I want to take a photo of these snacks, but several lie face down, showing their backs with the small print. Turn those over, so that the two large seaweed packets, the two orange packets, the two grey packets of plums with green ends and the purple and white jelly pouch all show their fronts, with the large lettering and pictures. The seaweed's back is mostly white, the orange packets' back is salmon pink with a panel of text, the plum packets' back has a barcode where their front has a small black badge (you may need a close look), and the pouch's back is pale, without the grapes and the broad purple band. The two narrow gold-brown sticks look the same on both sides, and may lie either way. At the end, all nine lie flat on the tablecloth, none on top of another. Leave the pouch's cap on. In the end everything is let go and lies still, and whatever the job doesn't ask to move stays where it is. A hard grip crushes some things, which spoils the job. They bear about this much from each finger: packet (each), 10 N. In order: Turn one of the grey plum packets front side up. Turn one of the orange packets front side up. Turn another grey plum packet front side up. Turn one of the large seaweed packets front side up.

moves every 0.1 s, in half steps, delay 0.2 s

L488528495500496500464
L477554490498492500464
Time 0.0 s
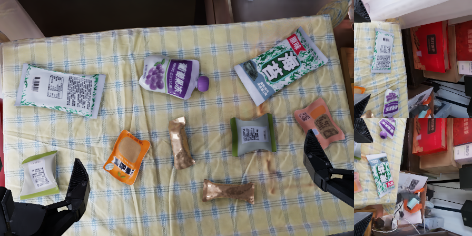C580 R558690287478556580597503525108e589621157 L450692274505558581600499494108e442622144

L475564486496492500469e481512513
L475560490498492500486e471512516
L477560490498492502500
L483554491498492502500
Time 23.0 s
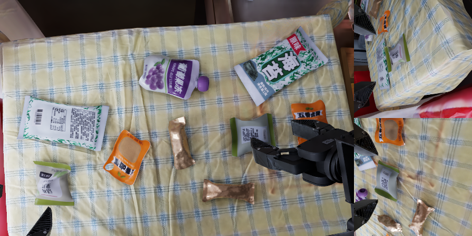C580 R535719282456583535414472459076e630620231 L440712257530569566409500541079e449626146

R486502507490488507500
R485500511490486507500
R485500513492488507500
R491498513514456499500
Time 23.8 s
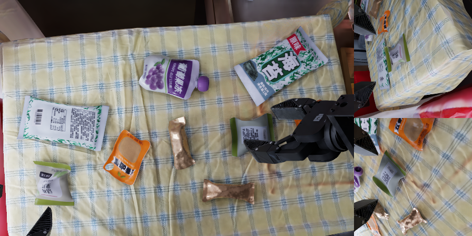C580 R530719284444581515444476421076e626620240 L440712257530569566409500541079e449626146

R498498496546414497500
R498504498518440505500
R494506498485466511500
R497504514490486507500
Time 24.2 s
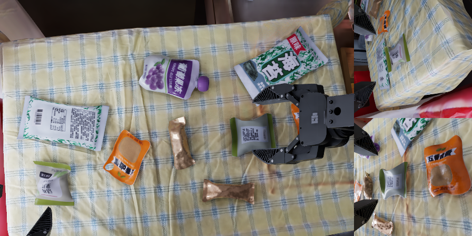C580 R529719283439579504501505400076e626618244 L440712257530569566409500541079e449626146

R499502512
hold
hold
hold
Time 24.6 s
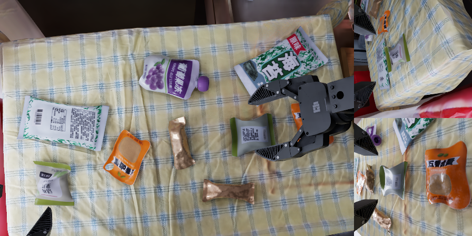C580 R529719284436576493511500401076e624619247 L440712257530569566409500541079e449626146

R498518500
R498530500
R502534498
R502530496
R502524498
R500516498
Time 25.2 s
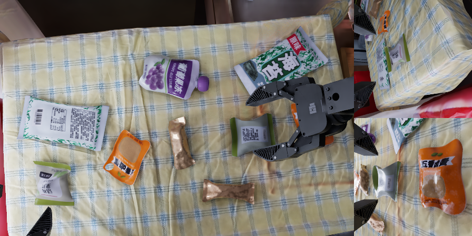C580 R529724284436576493512500401076e622621247 L440712257530569566409500541079e449626146

R500514498498500498496e493498512
R500516496e493498514
R500516502
R500514502
